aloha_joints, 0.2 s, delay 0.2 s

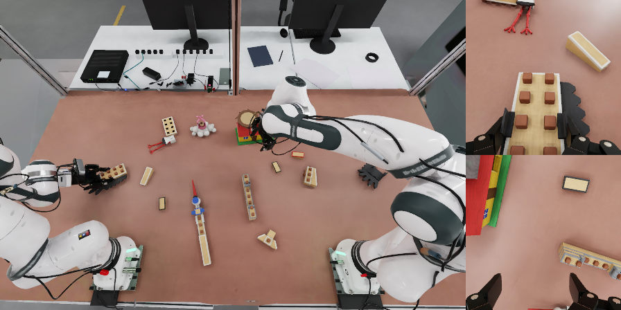R joints 49 14 -13 -110 23 126 85, 464 -101 238, -8 25 -96, -88 -47 -4, 83. L joints 31 20 11 -142 -65 126 154, 376 675 37, 35 -63 -70, -84 -53 6, 71. Camera 1 -1 1046, 44 1 -90, 1 -100 -1
[0.535, 0.348, 0.193, -2.486, -1.131, 2.197, 2.695, 0.80, 0.855, 0.238, -0.222, -1.922, 0.403, 2.201, 1.482, 0.93]

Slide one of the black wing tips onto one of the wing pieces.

[0.551, 0.445, 0.174, -2.421, -1.185, 2.186, 2.787, 0.35, 0.855, 0.238, -0.222, -1.922, 0.403, 2.201, 1.482, 0.94]
